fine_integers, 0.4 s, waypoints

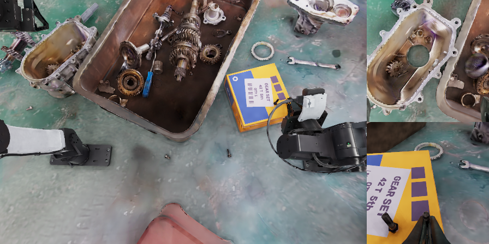R 149 -248 95, 90 15 -41, 17 -99 1, 5. L 270 441 295, 43 -1 -90, -1 -100 0, 98. Camera -114 6 705, 31 8 -95, 3 -100 -8
14940,-24792,9461,-25610,-2259,-16478,469,27034,44116,29468,30584,-189,6947,9820

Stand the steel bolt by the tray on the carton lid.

14862,-24756,9323,-25821,-2366,-16274,2172,27042,44117,29488,30581,-185,6961,9820
